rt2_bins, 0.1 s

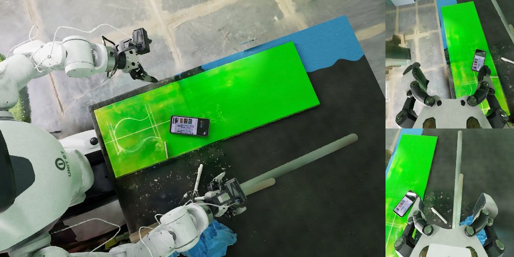R 559 -243 236, 79 11 -60, 14 -99 -1, 120. L 456 244 273, 81 -11 -58, -14 -99 0, 120. Camera 451 -128 1162, 5 13 -99, 94 -34 1

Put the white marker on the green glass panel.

0 122 133 123 125 141 131 83 128 128 128 128 128 128 0
